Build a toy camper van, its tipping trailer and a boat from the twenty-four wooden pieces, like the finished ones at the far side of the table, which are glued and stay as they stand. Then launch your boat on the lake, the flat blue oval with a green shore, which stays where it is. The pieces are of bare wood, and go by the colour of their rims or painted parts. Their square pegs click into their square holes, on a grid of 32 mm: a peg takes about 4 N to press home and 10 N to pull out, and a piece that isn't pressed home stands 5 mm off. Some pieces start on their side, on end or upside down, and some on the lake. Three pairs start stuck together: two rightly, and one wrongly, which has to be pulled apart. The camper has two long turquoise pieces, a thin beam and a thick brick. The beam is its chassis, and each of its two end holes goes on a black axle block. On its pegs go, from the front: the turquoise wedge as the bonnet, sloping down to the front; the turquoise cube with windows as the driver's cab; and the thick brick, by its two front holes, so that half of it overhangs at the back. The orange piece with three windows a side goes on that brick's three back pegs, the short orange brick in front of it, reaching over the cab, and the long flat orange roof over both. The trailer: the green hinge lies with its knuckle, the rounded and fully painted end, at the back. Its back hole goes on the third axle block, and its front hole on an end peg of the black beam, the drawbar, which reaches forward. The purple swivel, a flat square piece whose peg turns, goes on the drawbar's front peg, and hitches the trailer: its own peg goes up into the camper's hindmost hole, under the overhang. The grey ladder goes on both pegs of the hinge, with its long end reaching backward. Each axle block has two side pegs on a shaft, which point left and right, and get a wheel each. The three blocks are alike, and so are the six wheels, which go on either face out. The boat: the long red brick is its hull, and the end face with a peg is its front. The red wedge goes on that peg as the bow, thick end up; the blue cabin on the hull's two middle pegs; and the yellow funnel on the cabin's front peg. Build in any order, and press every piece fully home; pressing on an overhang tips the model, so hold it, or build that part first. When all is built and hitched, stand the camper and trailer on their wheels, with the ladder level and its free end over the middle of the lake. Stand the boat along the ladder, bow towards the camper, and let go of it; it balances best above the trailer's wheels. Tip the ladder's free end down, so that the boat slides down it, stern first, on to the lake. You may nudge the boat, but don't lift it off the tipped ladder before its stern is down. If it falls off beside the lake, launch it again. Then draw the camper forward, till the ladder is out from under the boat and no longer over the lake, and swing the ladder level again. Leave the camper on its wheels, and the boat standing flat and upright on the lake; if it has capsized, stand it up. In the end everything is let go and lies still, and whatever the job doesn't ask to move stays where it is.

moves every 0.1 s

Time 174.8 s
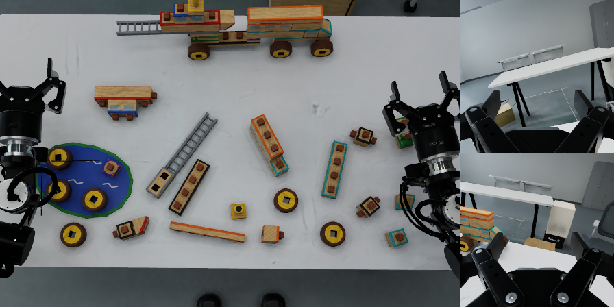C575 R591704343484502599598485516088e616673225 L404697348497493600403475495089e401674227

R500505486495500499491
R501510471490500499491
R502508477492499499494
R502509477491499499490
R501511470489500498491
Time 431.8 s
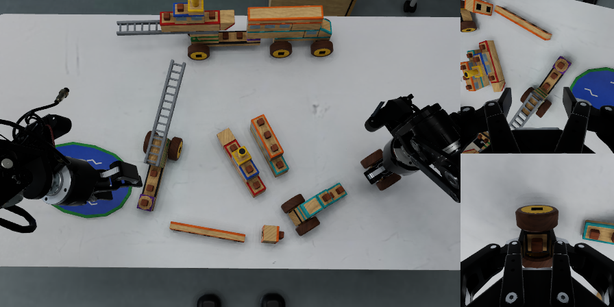C575 R581740302499600501415500447032e601635258 L454708285542590510586457526065e403610236

R506509500
R504508500e490498506
R502507501e488496507
R503506502
R501506502
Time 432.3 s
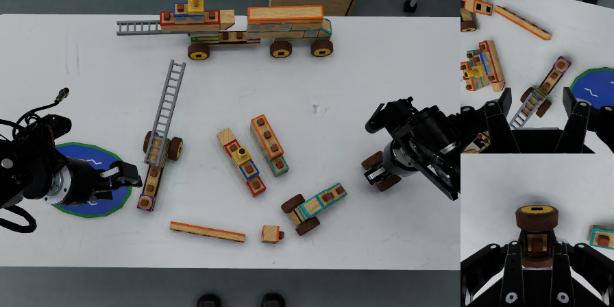C575 R583744302500600501415500448032e597636260 L454708285542590510586457526065e403610236

R501507500
R501506500
R501503500e494499503
Re494497503
hold
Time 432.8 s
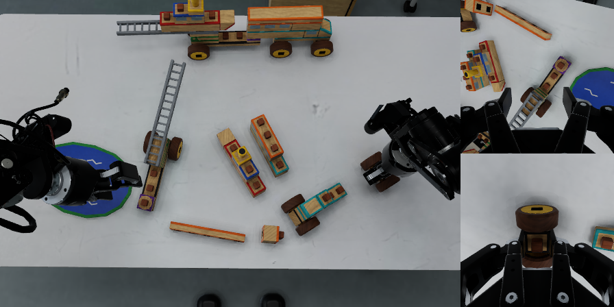C575 R583746302500600501415500448032e596636261 L454708285542590510586457526065e403610236

hold
hold
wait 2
R500500499499500499516
R500500499499500499516
R500500499500500500513
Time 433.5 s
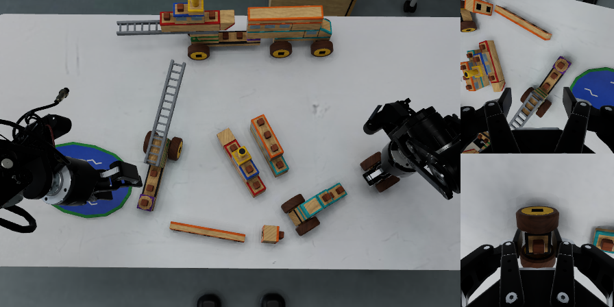C575 R583746302500600500415500448045e595636261 L454708285542590510586457526065e403610236

hold
hold
hold
hold
R499486500500502500500
R498472500499503500500
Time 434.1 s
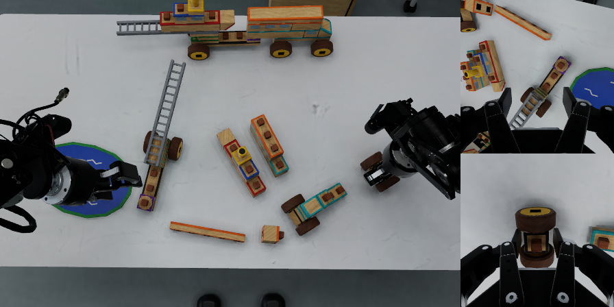C575 R583743301501600499414500449046e596634261 L454708285542590510586457526065e403610236

R495474500498509501500
R491483498497515501500
R490490496496516501500e489491504
R489493497496516501500e486490506
R492495498496516499500
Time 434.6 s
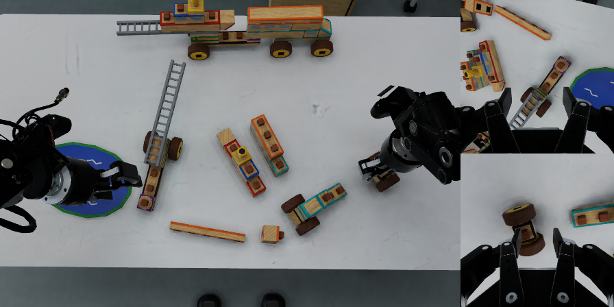C575 R578736299497600492403495476046e593629262 L454708285542590510586457526065e403610236

R491496496496516500500
R491497496496516500500
R492497497496516500500
R492498497496516500500
R492498496496516500500e486496504
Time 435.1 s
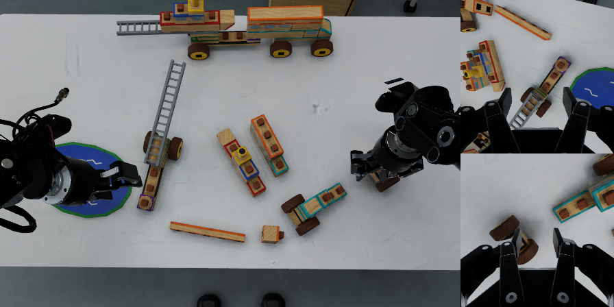C575 R573734296491599486401493509046e589628263 L454708285542590510586457526065e403610236

R491498497496516500500e486496504
R492497498496516500500
R492498497496516500500
R492498496496516500500
R491498496496516500500
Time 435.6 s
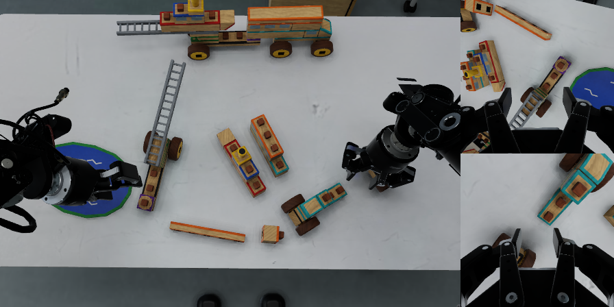C575 R568733295484597481409493540046e585626264 L454708285542590510586457526065e403610236

R491498496495517500500
R491499495495517500500e487496503
R492499496496516500500e487495502
R492499496496515500500
R491499495495516500500
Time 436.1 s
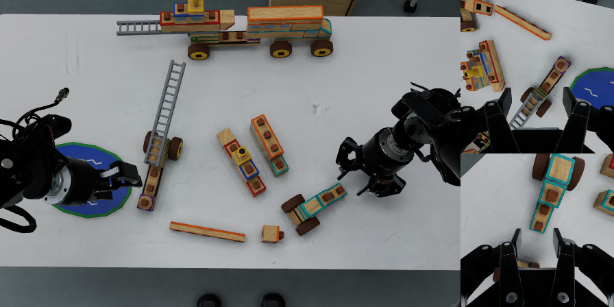C575 R562732292477595479426496567046e581625265 L454708285542590510586457526065e403610236

R491500494495517500500
R490500494496517501500e492496501
R492504495497511501500e488498502
R497508496498505499500
R496508497499504500500
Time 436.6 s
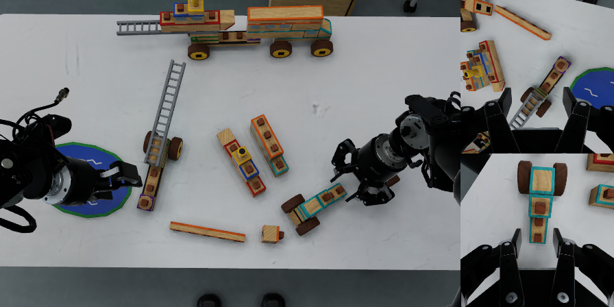C575 R558734290471593479442500582046e578624266 L454708285542590510586457526065e403610236

R497507498499503500500
R496507497499503500500e489503503
R496507498499503500500e488503503
R498507497499502499500
R498504498
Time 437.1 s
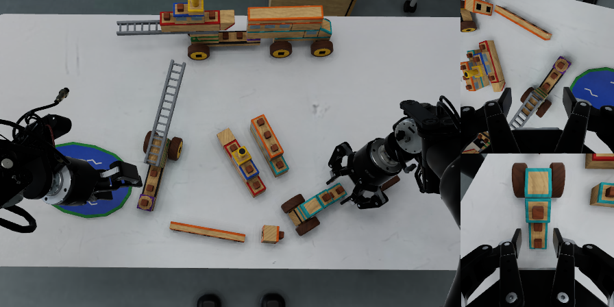C575 R557737289470593480447501585046e576626266 L454708285542590510586457526065e403610236

R499502499
hold
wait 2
R497510498
R494519496
R494518495
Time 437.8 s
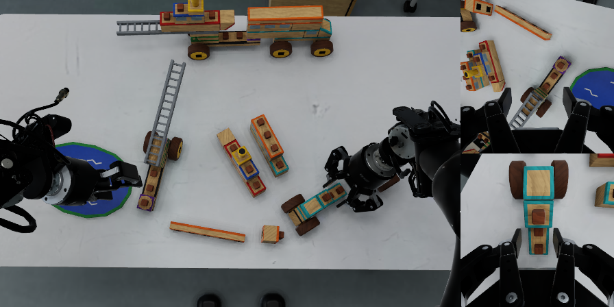C575 R556742288470593480447501585046e575629267 L454708285542590510586457526065e403610236

R495513496
R496509498
R497507499
R498503500500500500460
R498501500500500500460e495501501
